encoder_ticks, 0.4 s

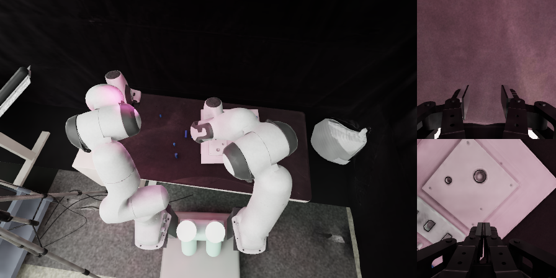R joints 52 11 -25 -140 10 149 109, 434 -34 101, -1 1 -100, -71 70 1, 1. L joints 16 22 2 -118 -1 140 62, 564 436 113, 0 0 -100, -100 -3 0, 36. Camera -163 -20 1209, 47 0 -88, 3 -100 2
2645,2169,1761,454,2158,3747,3291,1,2235,2303,2069,707,2037,3642,2757,36

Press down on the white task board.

2612,2100,1713,368,2101,3772,3245,0,2197,2265,2068,653,2045,3659,2695,24
